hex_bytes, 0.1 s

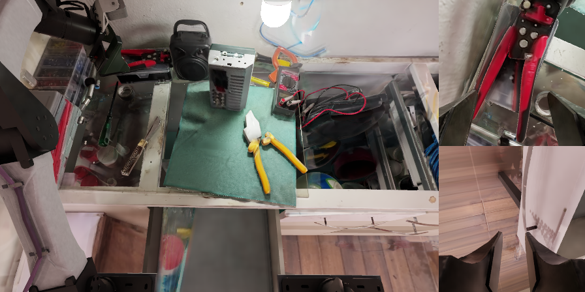R 24 632 -240, -19 93 32, 3 -32 95, 29. L -258 471 476, 62 69 37, 40 13 -91, 87. Camera 568, 0 91 41, 100 0 0

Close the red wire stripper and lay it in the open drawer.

8027FC7F4800800800ACF800800800800800800000
